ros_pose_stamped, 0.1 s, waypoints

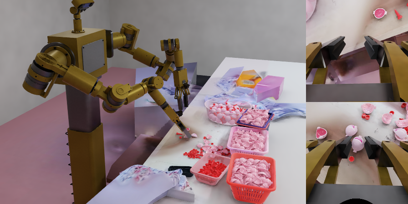R 551 55 30, 50 33 -80, 56 -83 0, 28. L 468 262 104, 14 -4 -99, -34 -94 -1, 45. Camera 977 -1679 862, -32 88 -34, 94 34 0
right_pose: {position: {x: 0.5508, y: 0.0553, z: 0.0296}, orientation: {x: -0.908, y: -0.276, z: -0.303, w: 0.090}}
right_gripper: {position: 0.0284}
left_pose: {position: {x: 0.4682, y: 0.2617, z: 0.1037}, orientation: {x: 0.982, y: -0.173, z: 0.071, w: 0.009}}
left_gripper: {position: 0.0450}

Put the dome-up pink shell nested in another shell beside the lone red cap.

right_pose: {position: {x: 0.5499, y: 0.0554, z: 0.0253}, orientation: {x: -0.908, y: -0.275, z: -0.302, w: 0.087}}
right_gripper: {position: 0.0433}
left_pose: {position: {x: 0.4687, y: 0.2614, z: 0.1038}, orientation: {x: 0.982, y: -0.174, z: 0.071, w: 0.008}}
left_gripper: {position: 0.0463}
